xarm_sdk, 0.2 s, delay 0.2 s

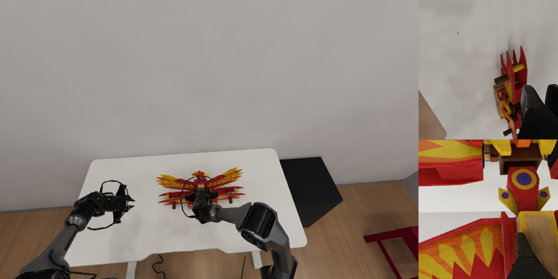R 353 -41 185, 71 1 -70, -2 100 0, 31. L 292 262 244, 34 -27 -90, 91 -13 39, 15. Camera -61 -56 1073, 63 -4 -77, -8 -100 -1
right.set_servo_cartesian([352.6, -40.8, 185.0, -180.0, 45.4, -178.8])
right.set_gripper_position(262)
left.set_servo_cartesian([292.3, 262.1, 244.4, 156.8, 11.5, 76.7])
left.set_gripper_position(125)

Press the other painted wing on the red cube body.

right.set_servo_cartesian([354.3, -41.6, 173.7, -179.9, 45.6, -178.9])
right.set_gripper_position(0)
left.set_servo_cartesian([292.5, 262.2, 244.5, 156.7, 11.6, 76.8])
left.set_gripper_position(124)
